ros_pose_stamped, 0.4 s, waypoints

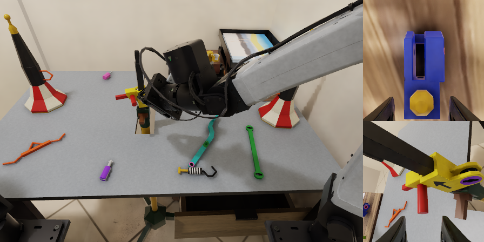R 282 62 145, 59 67 -46, 19 -67 -72, 32. L 194 691 44, 11 -2 -99, -21 -98 -1, 49. Camera -166 -14 465, 75 -2 -66, -1 -100 3
right_pose: {position: {x: 0.2823, y: 0.0617, z: 0.1449}, orientation: {x: -0.853, y: 0.043, z: -0.324, w: 0.407}}
right_gripper: {position: 0.0323}
left_pose: {position: {x: 0.1938, y: 0.6910, z: 0.0436}, orientation: {x: 0.993, y: -0.105, z: 0.055, w: 0.003}}
left_gripper: {position: 0.0495}

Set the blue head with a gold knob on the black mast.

right_pose: {position: {x: 0.2823, y: 0.0619, z: 0.1452}, orientation: {x: -0.853, y: 0.043, z: -0.324, w: 0.407}}
right_gripper: {position: 0.0334}
left_pose: {position: {x: 0.1968, y: 0.6887, z: 0.0299}, orientation: {x: 0.993, y: -0.106, z: 0.055, w: 0.006}}
left_gripper: {position: 0.0501}
